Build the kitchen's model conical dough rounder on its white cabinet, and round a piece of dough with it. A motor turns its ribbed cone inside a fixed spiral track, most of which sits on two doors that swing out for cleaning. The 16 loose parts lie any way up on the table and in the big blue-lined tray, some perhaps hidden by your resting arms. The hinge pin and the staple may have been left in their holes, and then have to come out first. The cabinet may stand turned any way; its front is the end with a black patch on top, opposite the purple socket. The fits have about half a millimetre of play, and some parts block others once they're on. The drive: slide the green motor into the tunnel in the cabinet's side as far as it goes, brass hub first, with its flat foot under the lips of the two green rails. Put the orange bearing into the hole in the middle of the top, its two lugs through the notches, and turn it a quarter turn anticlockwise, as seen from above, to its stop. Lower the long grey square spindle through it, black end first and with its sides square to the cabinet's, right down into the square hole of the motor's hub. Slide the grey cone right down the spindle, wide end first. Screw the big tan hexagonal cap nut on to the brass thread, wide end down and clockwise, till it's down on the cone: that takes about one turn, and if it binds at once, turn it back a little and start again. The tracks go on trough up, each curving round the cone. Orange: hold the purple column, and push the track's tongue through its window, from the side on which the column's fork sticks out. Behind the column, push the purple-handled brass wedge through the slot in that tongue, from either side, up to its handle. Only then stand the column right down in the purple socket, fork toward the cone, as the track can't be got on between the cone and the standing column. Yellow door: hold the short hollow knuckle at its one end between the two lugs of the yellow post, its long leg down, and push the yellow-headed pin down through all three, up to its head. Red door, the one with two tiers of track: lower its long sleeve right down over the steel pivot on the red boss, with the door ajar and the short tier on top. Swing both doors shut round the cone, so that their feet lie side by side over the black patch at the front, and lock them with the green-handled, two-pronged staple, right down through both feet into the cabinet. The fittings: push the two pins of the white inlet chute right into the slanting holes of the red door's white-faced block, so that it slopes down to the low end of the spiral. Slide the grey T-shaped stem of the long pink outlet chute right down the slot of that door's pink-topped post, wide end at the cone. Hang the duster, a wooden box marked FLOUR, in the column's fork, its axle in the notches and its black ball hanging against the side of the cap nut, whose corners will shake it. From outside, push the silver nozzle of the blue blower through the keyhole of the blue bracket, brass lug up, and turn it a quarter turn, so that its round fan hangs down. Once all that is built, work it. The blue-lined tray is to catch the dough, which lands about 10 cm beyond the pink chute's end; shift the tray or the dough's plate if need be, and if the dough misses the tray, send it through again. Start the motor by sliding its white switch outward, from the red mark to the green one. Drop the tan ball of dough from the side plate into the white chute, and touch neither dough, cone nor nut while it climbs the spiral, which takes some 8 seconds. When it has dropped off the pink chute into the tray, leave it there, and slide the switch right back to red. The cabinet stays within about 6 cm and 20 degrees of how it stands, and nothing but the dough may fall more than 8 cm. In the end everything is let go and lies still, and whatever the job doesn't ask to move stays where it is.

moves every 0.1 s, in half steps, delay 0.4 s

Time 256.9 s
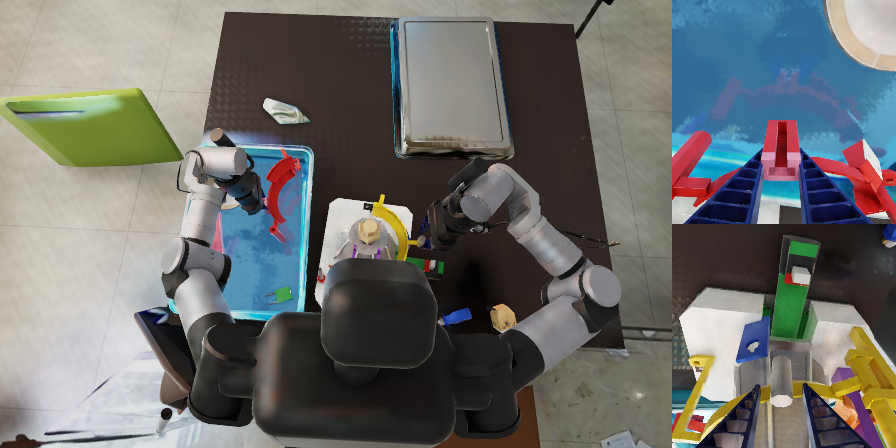C570 R550783339475597498503498400037e614724293 L444815376520598501483503599028e422741311

R502488502 L521438474490504497490
R502488502 L519438474490502499490e483464508
R502490502 L517440472490502501490e483458508
R500490502 L511442471490504503490
R500490502e504482500 L519444468488506503490
